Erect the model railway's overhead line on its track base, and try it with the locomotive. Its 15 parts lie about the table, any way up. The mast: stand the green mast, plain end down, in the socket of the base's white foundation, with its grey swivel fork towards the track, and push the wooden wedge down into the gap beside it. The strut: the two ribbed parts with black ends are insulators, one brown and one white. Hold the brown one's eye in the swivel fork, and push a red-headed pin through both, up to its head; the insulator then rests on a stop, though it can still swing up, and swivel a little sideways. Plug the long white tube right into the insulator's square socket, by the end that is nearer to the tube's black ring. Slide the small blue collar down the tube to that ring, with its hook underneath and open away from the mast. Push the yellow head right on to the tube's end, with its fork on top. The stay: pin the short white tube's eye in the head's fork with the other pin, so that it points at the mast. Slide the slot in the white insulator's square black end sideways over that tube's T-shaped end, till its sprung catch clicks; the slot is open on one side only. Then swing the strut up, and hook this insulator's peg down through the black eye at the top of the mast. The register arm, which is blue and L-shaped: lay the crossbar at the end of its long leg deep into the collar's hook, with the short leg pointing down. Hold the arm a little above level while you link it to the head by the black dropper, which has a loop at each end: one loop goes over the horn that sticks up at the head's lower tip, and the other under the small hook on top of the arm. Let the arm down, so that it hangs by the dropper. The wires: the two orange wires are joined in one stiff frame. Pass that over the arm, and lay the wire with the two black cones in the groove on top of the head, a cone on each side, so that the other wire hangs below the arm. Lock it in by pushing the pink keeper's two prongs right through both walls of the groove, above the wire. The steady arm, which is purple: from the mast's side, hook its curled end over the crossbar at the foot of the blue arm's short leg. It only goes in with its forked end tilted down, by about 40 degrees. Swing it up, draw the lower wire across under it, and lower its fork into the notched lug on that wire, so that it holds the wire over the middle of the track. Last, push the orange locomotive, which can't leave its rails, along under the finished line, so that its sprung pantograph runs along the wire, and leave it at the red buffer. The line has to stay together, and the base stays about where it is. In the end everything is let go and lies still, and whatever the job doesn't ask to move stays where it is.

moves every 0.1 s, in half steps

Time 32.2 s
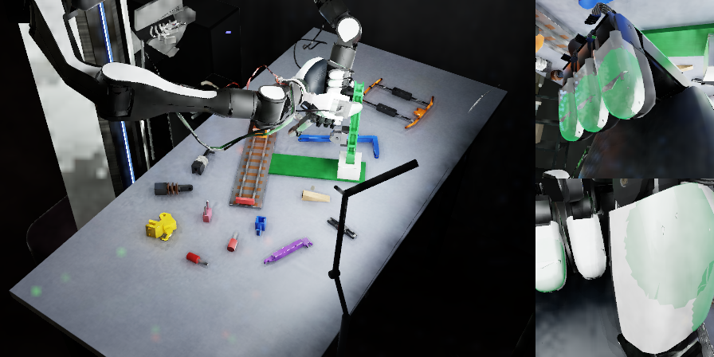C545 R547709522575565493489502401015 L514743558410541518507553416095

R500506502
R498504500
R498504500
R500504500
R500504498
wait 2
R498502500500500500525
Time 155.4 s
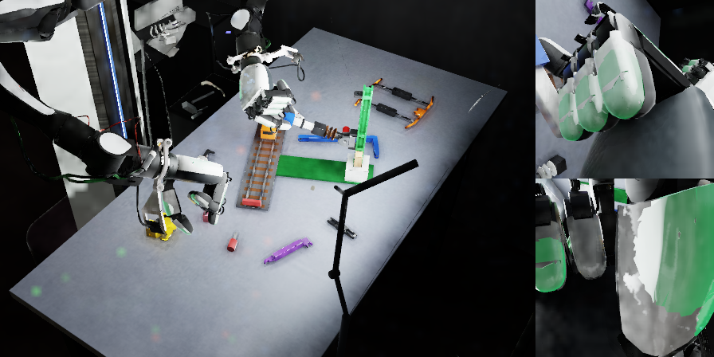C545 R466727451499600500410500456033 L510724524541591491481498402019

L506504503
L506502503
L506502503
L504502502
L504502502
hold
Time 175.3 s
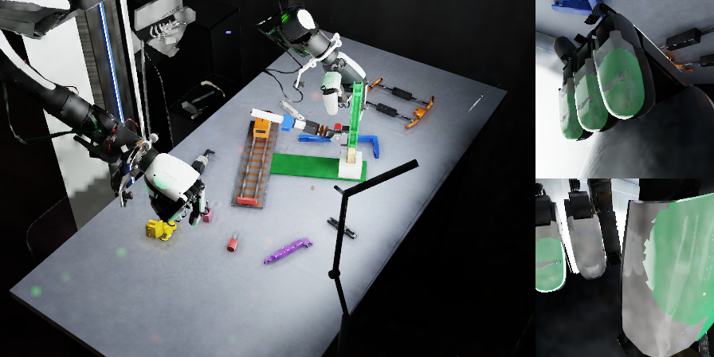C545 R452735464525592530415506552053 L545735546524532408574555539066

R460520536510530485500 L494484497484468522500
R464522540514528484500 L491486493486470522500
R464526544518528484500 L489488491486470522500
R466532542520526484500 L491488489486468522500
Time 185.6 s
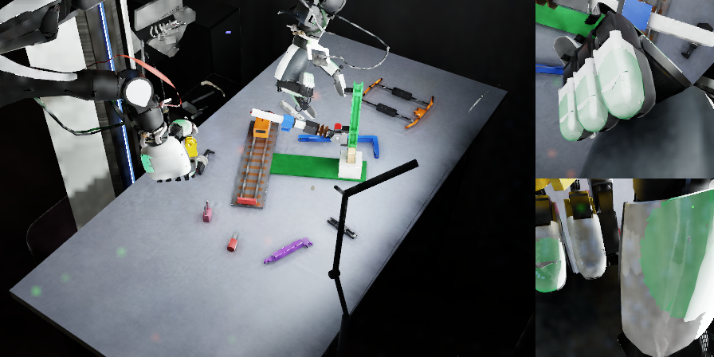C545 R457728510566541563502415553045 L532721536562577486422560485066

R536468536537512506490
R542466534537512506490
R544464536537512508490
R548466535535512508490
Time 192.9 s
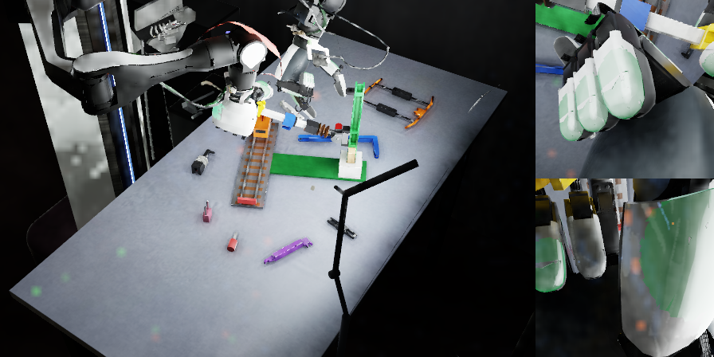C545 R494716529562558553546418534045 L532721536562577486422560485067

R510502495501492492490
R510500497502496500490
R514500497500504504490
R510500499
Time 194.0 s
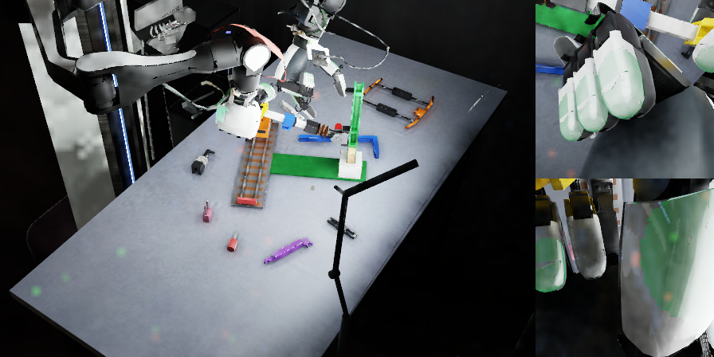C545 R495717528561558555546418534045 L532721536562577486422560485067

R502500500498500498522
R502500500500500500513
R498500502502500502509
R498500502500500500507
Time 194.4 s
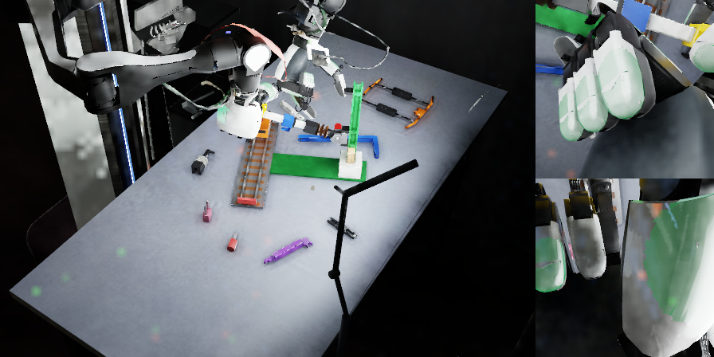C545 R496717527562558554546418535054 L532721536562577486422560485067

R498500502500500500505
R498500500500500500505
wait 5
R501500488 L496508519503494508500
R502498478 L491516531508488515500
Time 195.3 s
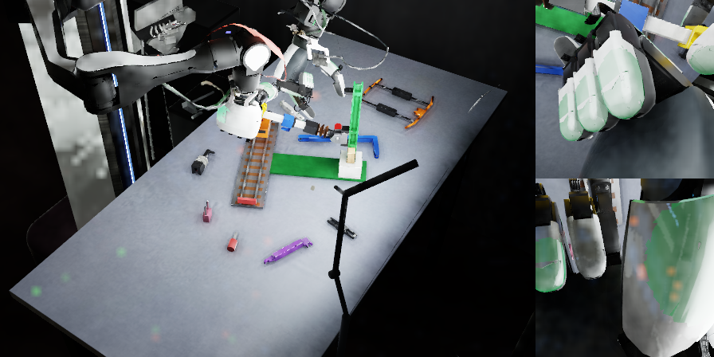C545 R496717527561557554546418535055 L531721537560579487420558483067

R503498472502500498500 L492518537508488519500
R505498475 L499514532505492512500
R504500477500504498500 L499512526505492510500
R504502479500502496500 L497512525505492510500
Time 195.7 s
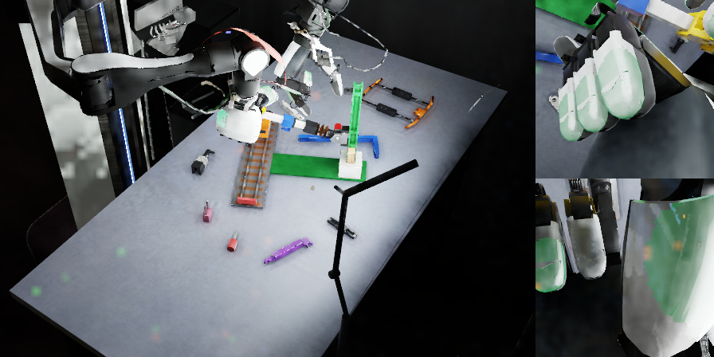C545 R496717524562556554545417534055 L530723541553584493416551481067

R502502480 L496510521505494510500
R502502480502502496500 L498510520503494510500
R502500482 L498508520503494510500
R502500482502502496500 L498510520505494508500
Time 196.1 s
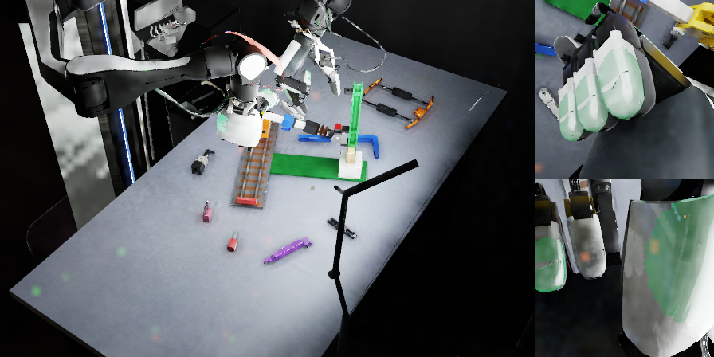C545 R497716521564554555542416534055 L529725544548587496414547479067

R502502482 L498508520505494508500
R500502486 L498506514503496506500
R499502492 L499504510
L501504506
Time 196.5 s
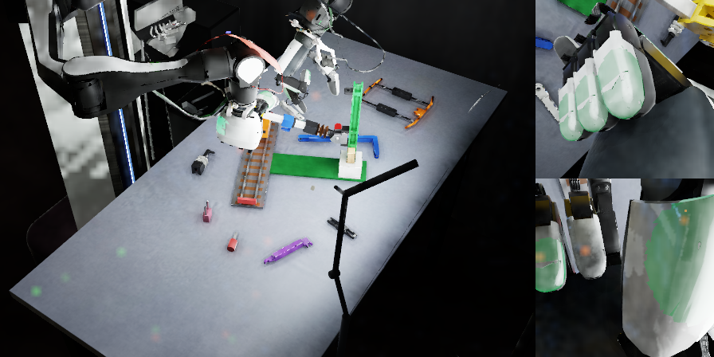C545 R497716519565553555542415533055 L528726546546589498413544477067

L503502506
L500502504
hold
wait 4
R493514475495494492477 L494508515503494508462
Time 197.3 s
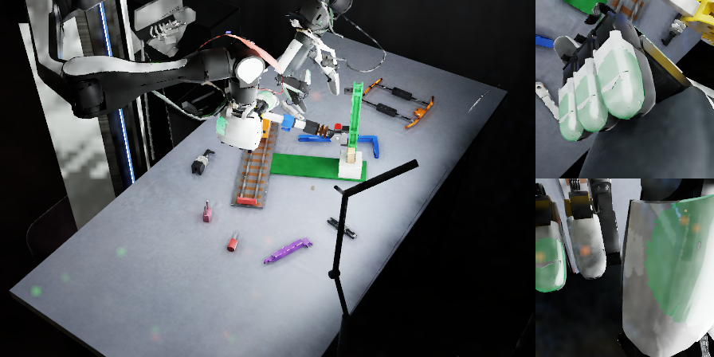C545 R497716518565552555540415534054 L528726547545589499413543477064

R485528449490488485477 L489516529506488517462
R479534440490490485484 L490518535506486519472
R476536440488486483494 L491522543507484523489
R476538442486480477500 L487528550509480527500
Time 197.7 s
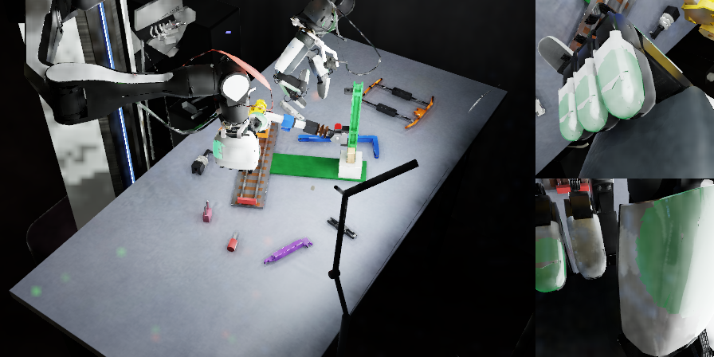C545 R494723508565550558526414545037 L525730553531595506410531470033

R482524464490486485500 L494520537508486517500
R480522464491486487500 L494522537506486517500
R478528460486478481500 L486526540507482523500
R477530454483474476500 L481536550511478529500
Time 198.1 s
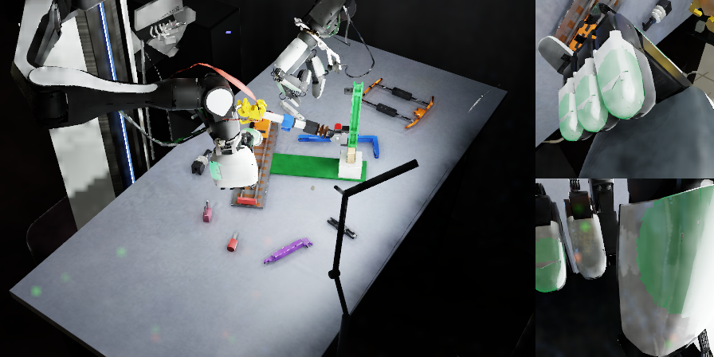C545 R490729500562547563508417555037 L522735560515598513410519461033

R471530451482474478500 L481538552511478529500
R475524454484472478500 L481542550511476529500
R477520458486472477500 L481546552511476529500
R482516462486474479500 L485560544511480523500
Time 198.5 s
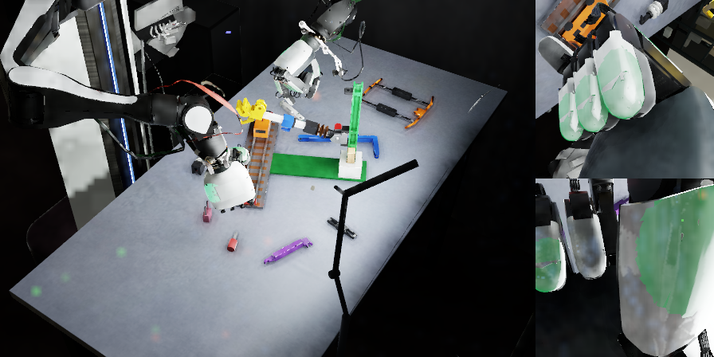C545 R486734491556547569484425564037 L519742570494598519415505448033

R486512465488478481500 L486570536508484517500
R491508475492482485500 L487566526505490512500
R491508471490480483500 L489540513505496508500
R492510463486474477500 L492518501
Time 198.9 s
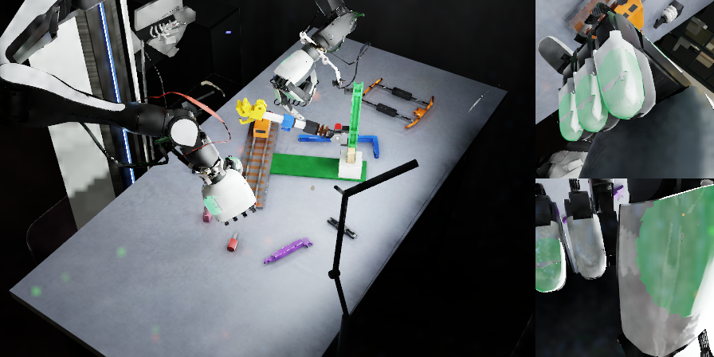C545 R484736485550546573465433566037 L518751575487597522418502443033

R491508457483472476500 L495504494
R493506454485474475500 L498502496
R499502454485476475500
R499502450483476474500
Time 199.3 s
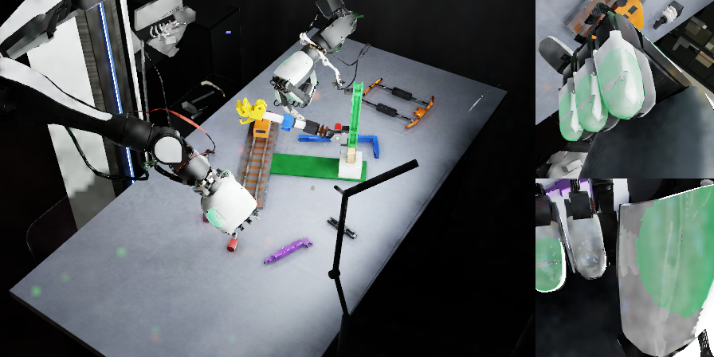C545 R483738478542547577442448563037 L518752575487597522418502443033

R501500450481476474500
R501500450479476476500
R501500452479476476500
R499500454479474476500
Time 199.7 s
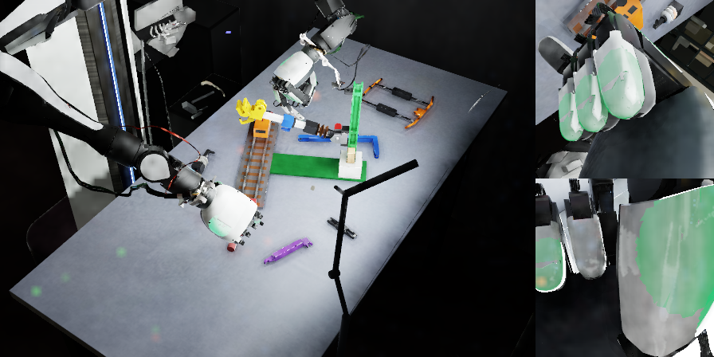C545 R483739469536552577424468557037 L517752574487597522418502443033

R498504458478474478500
R498506460478474480500
R498510466478474482500
R495514468478470484500
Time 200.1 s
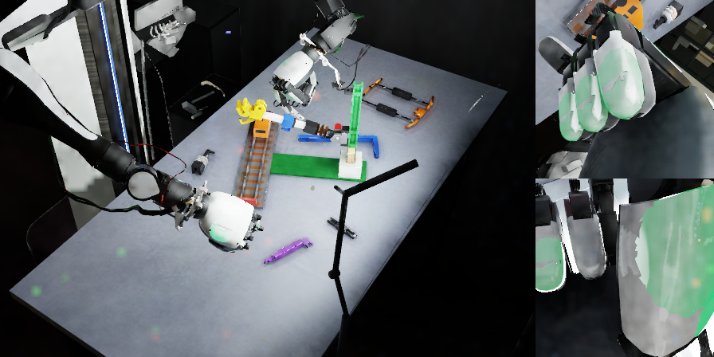C545 R481740461529561574412487545037 L517752574487597522418502443033

R492522479478468486500
R490528483481468488500
R494532497487478493500
R498532504494486497500
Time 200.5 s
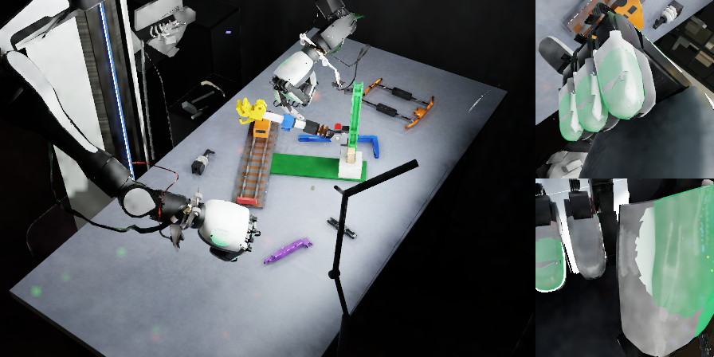C545 R479745457520569570404498529037 L517752574487597522418502443033

R499528512498492498500
R501524510498492498500
R499520510500494498500
R501516508500494498500
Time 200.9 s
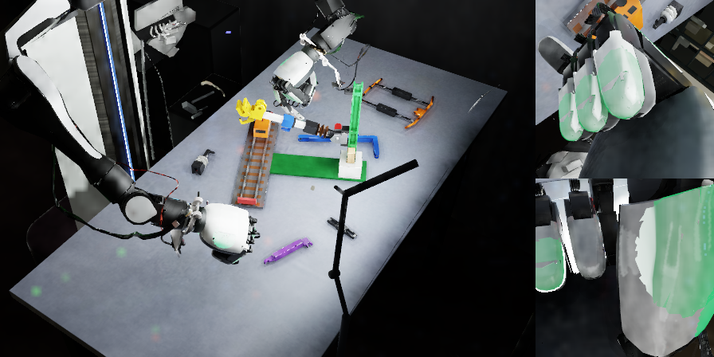C545 R479749459518570570403500525037 L517752574487597522418502443033

R499518508
R501518506498496500500
R501514506
R503508506
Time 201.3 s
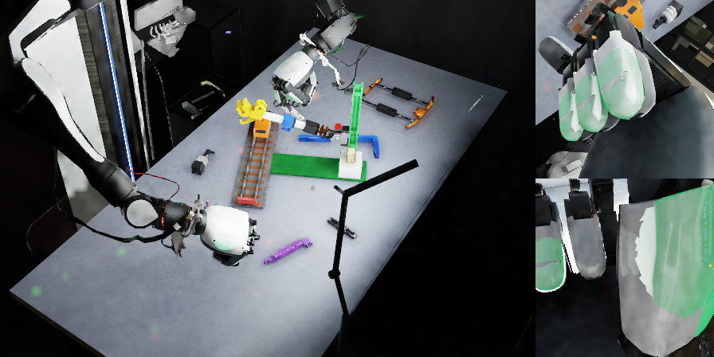C545 R479752459516570569403500523037 L517752574487597522418502443033

R500504504
hold
hold
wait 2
R503510508 L496510500
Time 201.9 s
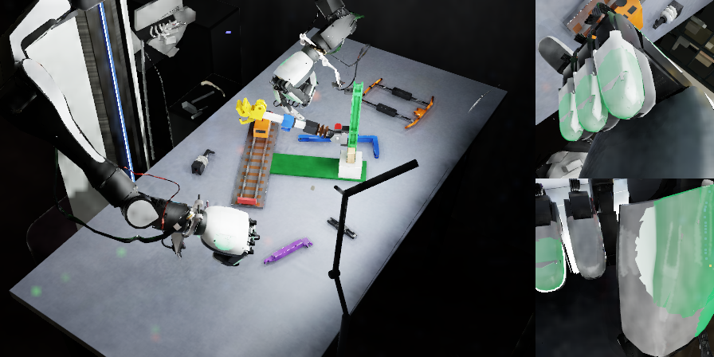C545 R479752459516570569403500523037 L517752574487597522418501443033

R503518510 L496518500500498500500
R501522512 L494522503
R501520512 L494522505
R501518510 L494520503500498500500
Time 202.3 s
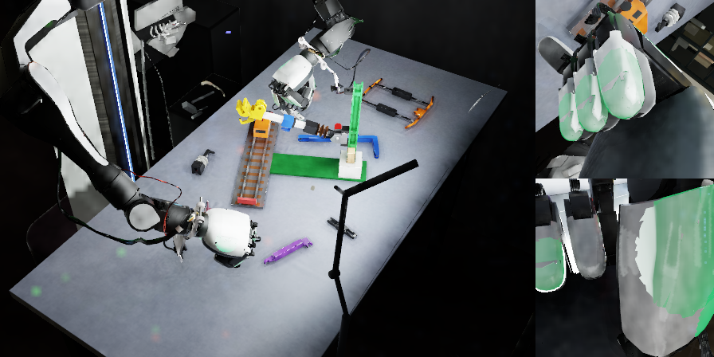C545 R479755461516570569403500523037 L517755574486597521418501443033

R501512508 L496516502
R501512508 L496516504
R503514506 L498516504
R501512506 L500514504
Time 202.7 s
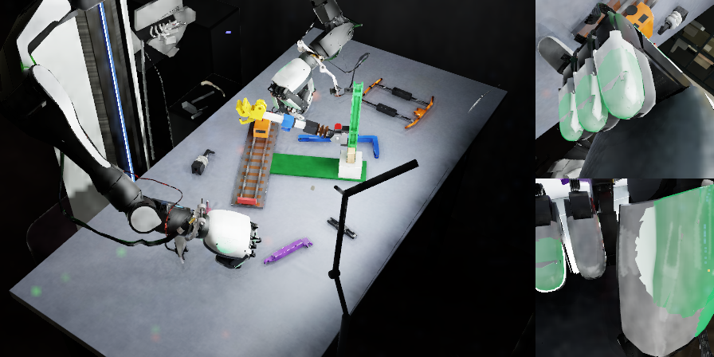C545 R479757462516570569403500523037 L516757574486597521418501442033

R500508504 L500510502
R500506504 L500506502
R500506504
R501508506
R499506506
R498506504
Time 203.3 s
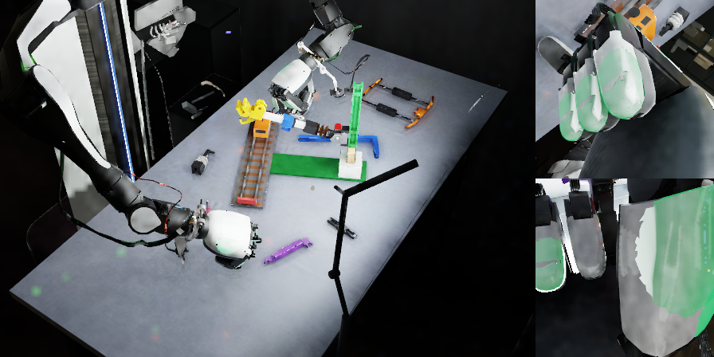C545 R480757462517570569403501523037 L516758574486597521419501442033

R498506504
R498506504
R500504504
R500506504
R500506504
R500506504
R500504504
R498508504500498500472 L500504502500500500469
R498512504500498500472 L498506502500500500469
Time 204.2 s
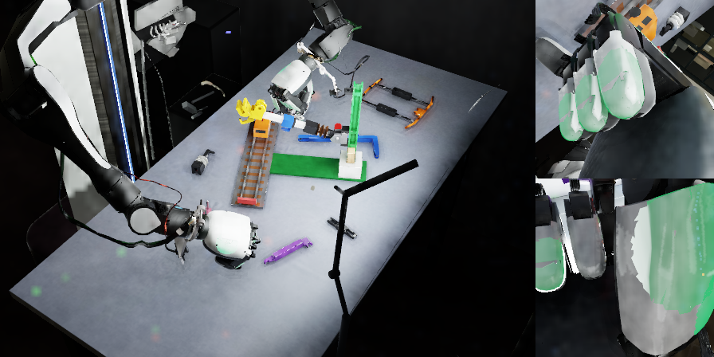C545 R479757462517570570403501523021 L516759574486597521419501442017

R501514506500498500481 L500506502500500500480
R501512506 L500502498500500500492
R501512508 L500502498500500500492
R499512508 L500502498500500500492
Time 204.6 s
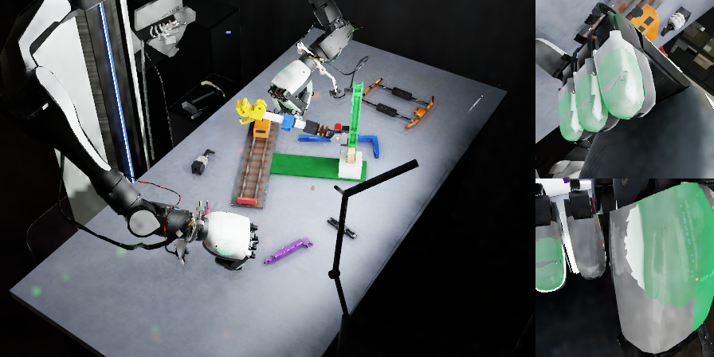C545 R480758461518570570403502522013 L516759575486597521419500442012

R499512508
R499512508
R499512508
R499512508
R499512508
R499512508
R499512508
R499512508
R499512508
R499512508
R499512508
R499512508
R499512508
R499512508500500504515
R499512508500500504515
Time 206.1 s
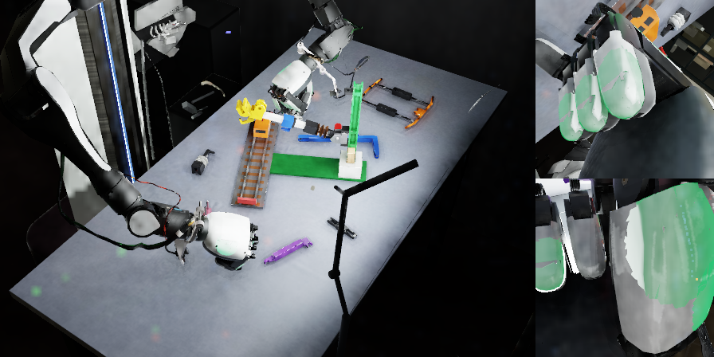C545 R480758461518570570403502523015 L516759575485597521419500442012

R499512508500500504511
R497512508500500504507
R495512509500498504505
R495512509498498504505
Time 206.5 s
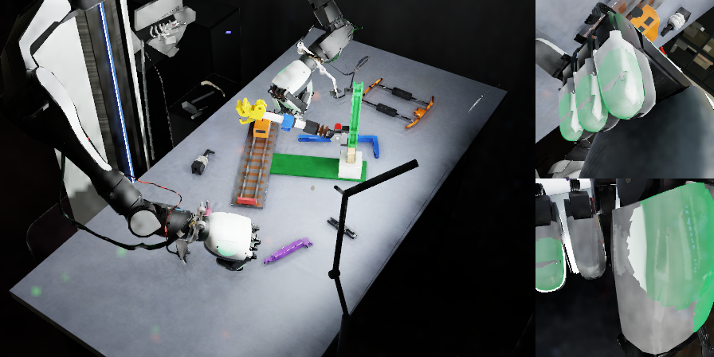C545 R481757461518569570403503523018 L516759575485597521419500442012

R495512509
R493512509
R493514509
R493514509
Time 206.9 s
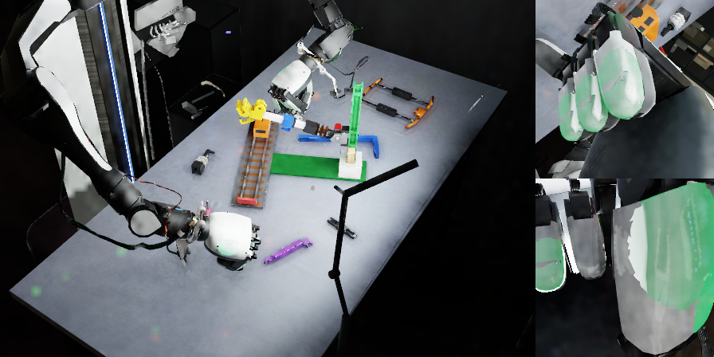C545 R481757461519570569403503523019 L516759575485597521419500442012

R493512509
R493512509
R493514509
R493514509
R493514509
R493512509
R493512509
R493512509
R493512509
R493512509
R493514509
R493516509500498504486
R493518509500498504486
R493518509500498504492
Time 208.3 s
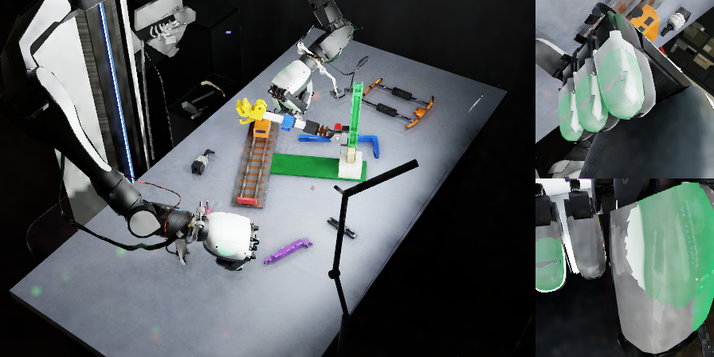C545 R480758461518569570403503523013 L516759575485597521419500442012

R497518508
R497518510
R497518510
R495518511
R495516511
R497516510
R497518508
R497518508
R497516510
R497518510
R495518511
R495516511
R497516510
R497518508
R497518508
R495516511
R497492508 L500476500
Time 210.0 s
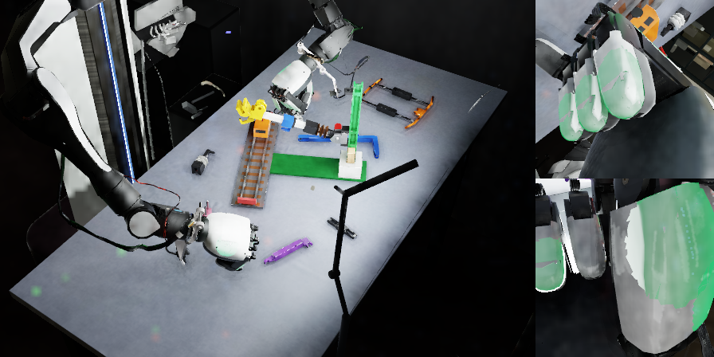C545 R480758461518569570403503523013 L516759575486597521419501442012

R496468504 L502452498
R512434515501506506500 L501416490497508494492
R528404519500514504500 L502384482491514487492
R535406530501518506500 L510392481488516479492
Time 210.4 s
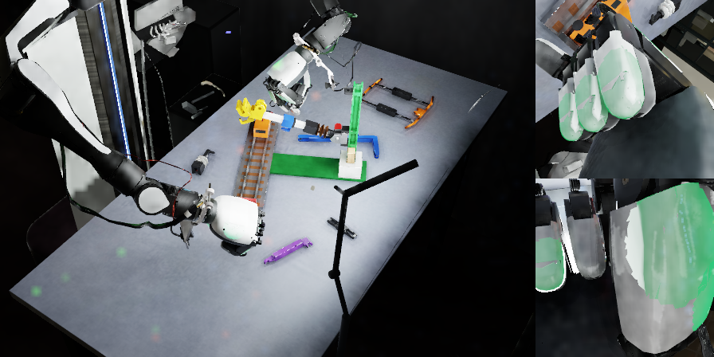C545 R484748465516571568403497526013 L514748570492597521414504449012

R525432546501518512500 L513414489488514477492
R513456551503514514500 L510438495492512479492
R507462562506508519500 L505444493492512479492
R505460564507506523500 L503446490489514477492
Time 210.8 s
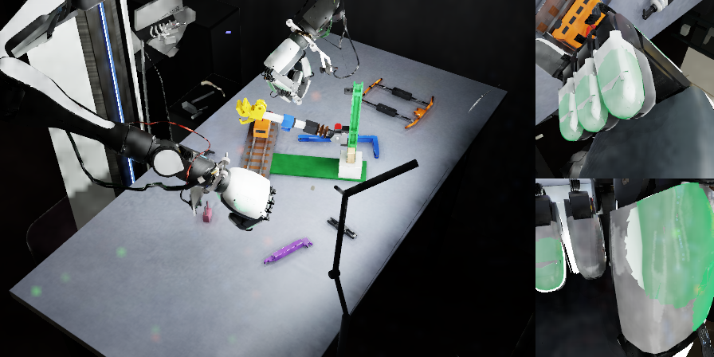C545 R487740475513573567407486533013 L515738566510598515411516457012

R506462554506504521500 L503454494490512481492
R506462556509502525500 L503454492490512479492
R506458554510500533500 L503452488491514473492
R512450553512498537500 L500448480489518469492
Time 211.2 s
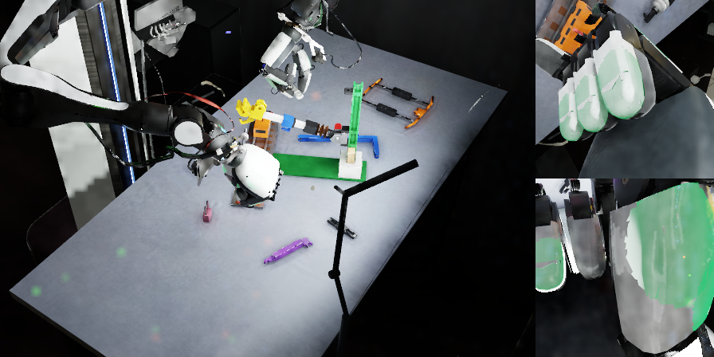C545 R487733486498571570412465532013 L516730561529595507411529465012

R521448550512498537500 L496448478487520469492
R521446546512496535500 L496450480487518469492
R521444548514492535500 L496454480489518469492
R522444554514488533500 L492456481491518469492
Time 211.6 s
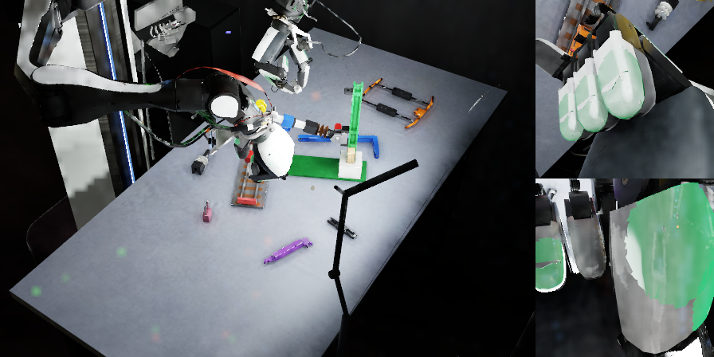C545 R489723496476562575421443523013 L516722554550586493416547473012

R522448556513486531500 L490460481491518471492
R518466540508492519500 L489472491494512483492
R517476546505496512500 L491478495498510484492
R514480557505494512500 L493478493498510482492
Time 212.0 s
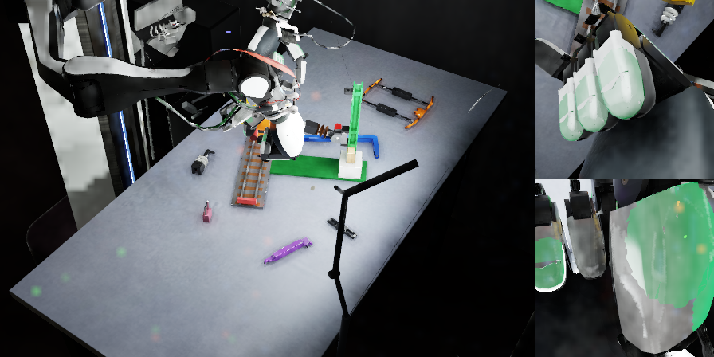C545 R492717505462554575429431514013 L515716549562576484422559478012

R513480563507494511500 L489476489498514480492
R513486543505496506500 L486472485495516476492
R508492515 L488468481495518472492
R504498496 L488464477495520470492
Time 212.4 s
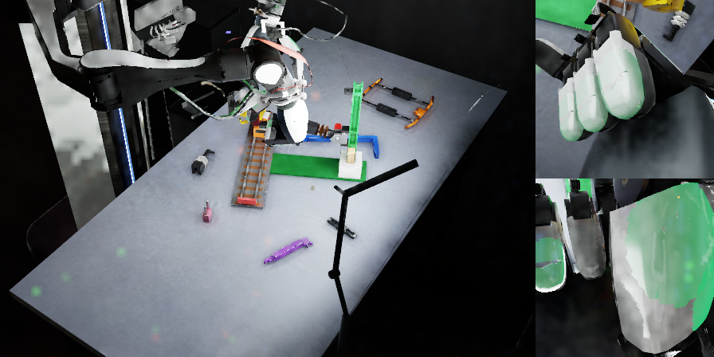C545 R493715514456551574431428509013 L514710544573563473432571483012

R503498490502506500500 L489464475495520468492
R503498490502506498500 L491464475494518466492
R503498490502506498500 L493464475494518466492
R501498494 L493464475492518467492
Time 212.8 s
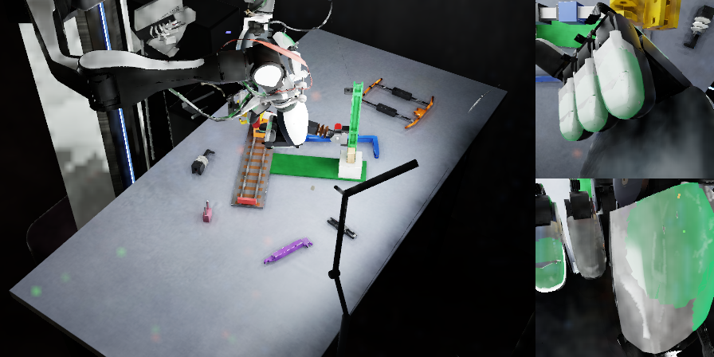C545 R493715512458551575431428510013 L513702536581542459449585486012

L495464474493518469492
L497466476493516469492
L499468476493516469492
L499468476493516469492
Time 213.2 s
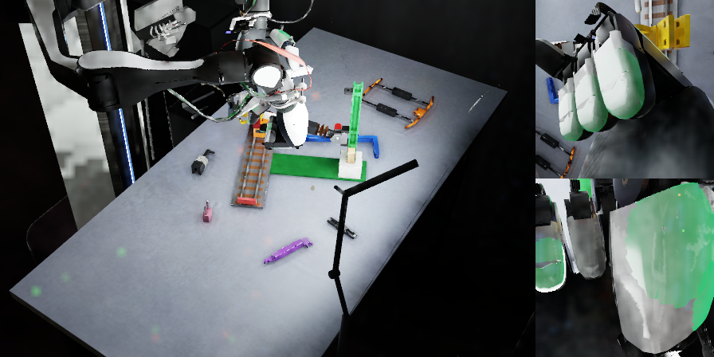C545 R493715512459551576431428510013 L512694529582519446468593485012

L499468476493516469492
L500470478493516469492
L500472480493516469492
L503488494498508482492
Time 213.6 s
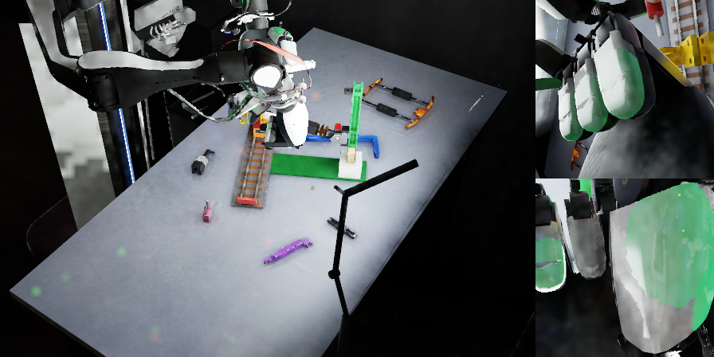C545 R493715512459551576431428510013 L511686522576497435486597480012

L504492498498506484492
L504490496498506482492
L506490495498506482492
L506496501501504490492
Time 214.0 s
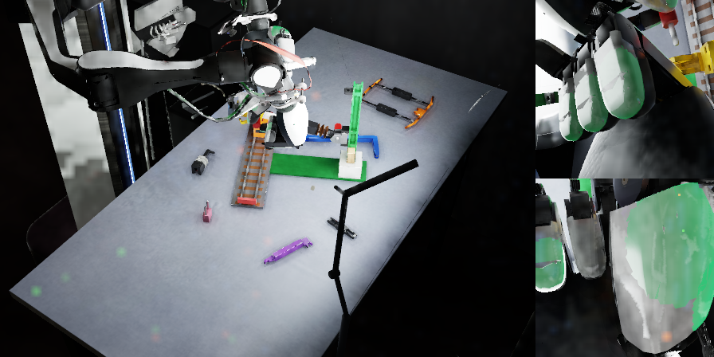C545 R493715512459551576431428510013 L510683519570486430497597477012

L506500503501502492492
L509500505501500492492
L508500503501502490492
L508498503501502490492
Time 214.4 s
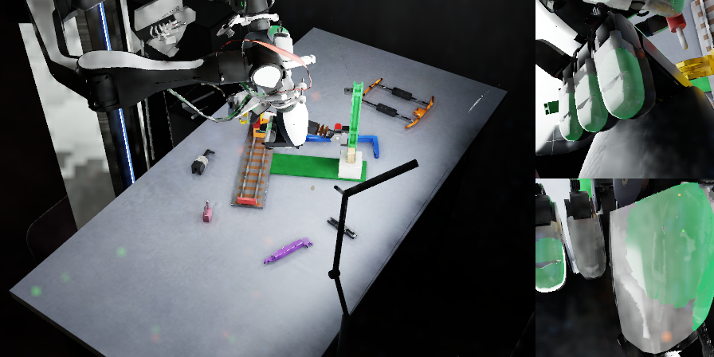C545 R493715512459551576431428510013 L509681517565479427503597474012

L508498503501502490492
L511502507503500492492
L513508511
L513510513504496500492
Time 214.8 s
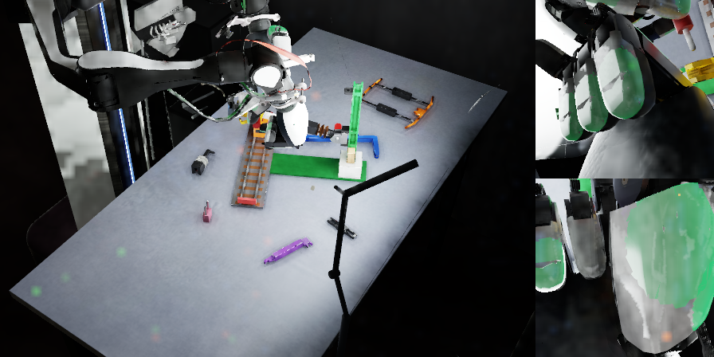C545 R493715512459551576431428510013 L508680516561475425507596473012

L513510513504494502492
L516510514504494502492
L516510514504494502492
L511506511504496502492
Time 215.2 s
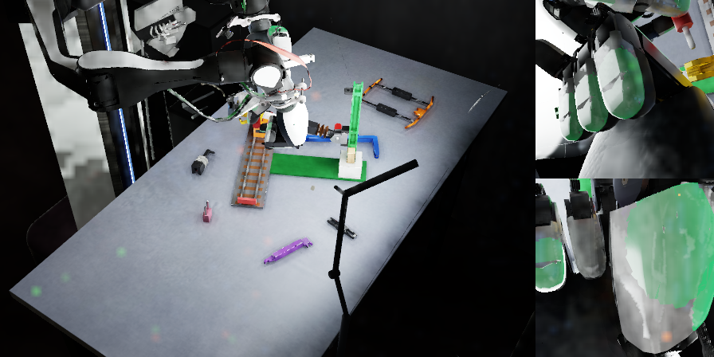C545 R493715512459551576431428510013 L508680516561476425507596474012

L509504507
L506502503
hold
hold
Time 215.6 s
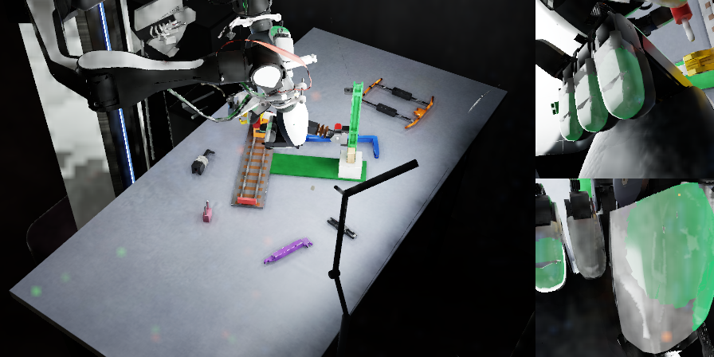C545 R493715512459551576431428510013 L509681517562477425507597476012

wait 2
R502500504498502500500
R505498510496504500500
R505498510496504500500
R503500510
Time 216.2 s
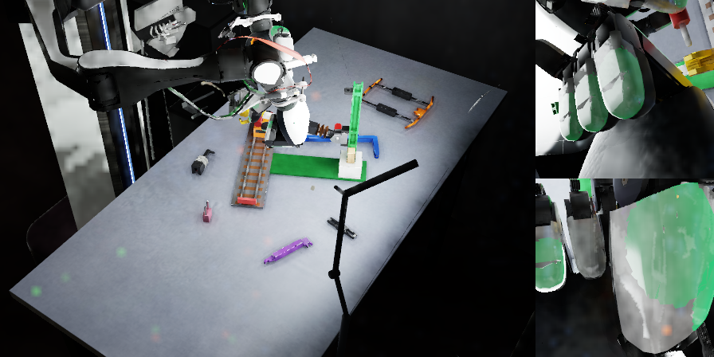C545 R494714513462551577431428514013 L509681517562477425507597476012

R501500506
hold
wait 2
L498504504495506487492
L499510510491514473492
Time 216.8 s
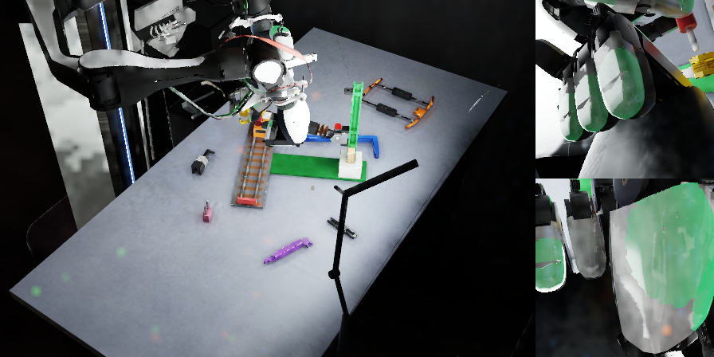C545 R494714513461552576431429513013 L509680517558471424512595472012

L498514514492518467492
L500512518495518468492
L492504517493522469492
L488504517493524471492
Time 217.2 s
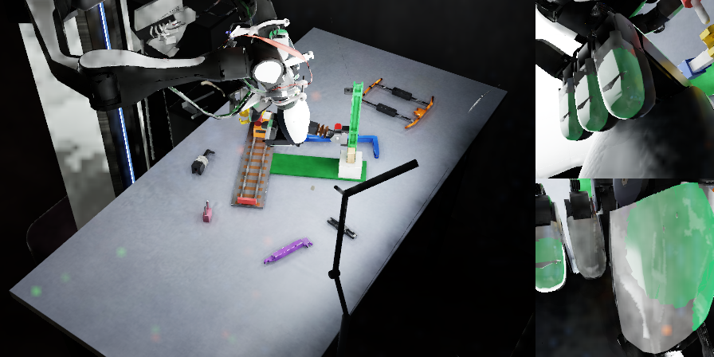C545 R494714513461552576431429513013 L507682519538456419527589464012

L486502518493526471492
L486502516493526473492
L484500518495526474492
L482502518495528474492
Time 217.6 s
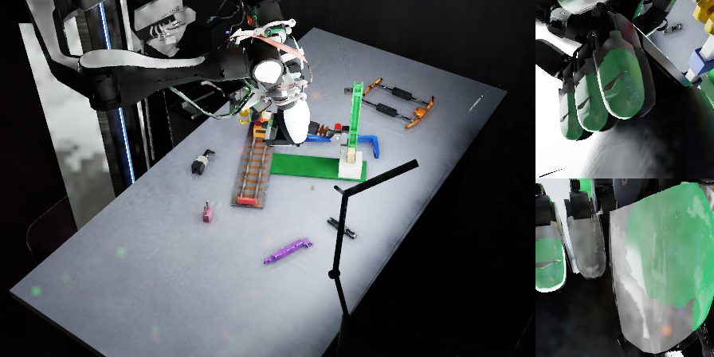C545 R494714513461552576431429513013 L502682521513447416536582454012

L482500518493528477492
L482502518495530476492
L482502520495532476492
L486500522496530482492
